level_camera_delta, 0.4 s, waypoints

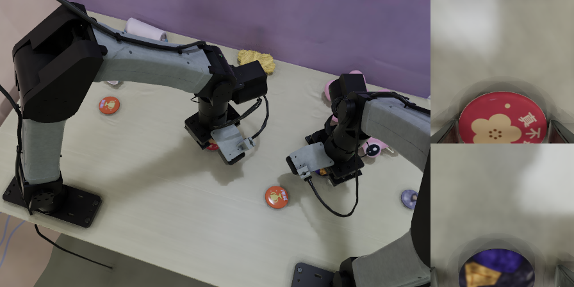R 259 697 288, 0 100 1, -39 -1 92, 72. L 9 695 354, 1 100 1, -79 1 -61, 54. Camera 711, 2 90 44, 100 -2 0

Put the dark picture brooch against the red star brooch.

R500500500500501500467 L500460520500500499510
